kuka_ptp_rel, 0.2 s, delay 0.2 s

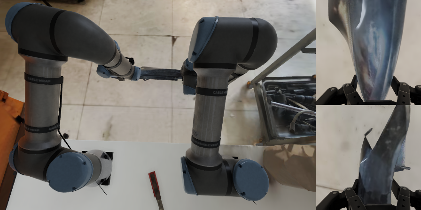R joints 90 -32 113 -189 -90 89, 596 -150 53, 30 0 -95, -95 0 -30, 69. L joints 76 -33 105 -162 -90 76, 593 270 34, 0 0 -100, -100 1 0, 70. Camera 56 4 1019, 31 2 -95, 4 -100 0

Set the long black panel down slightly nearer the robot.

R: GRIP(30.6)
L: GRIP(31.4)
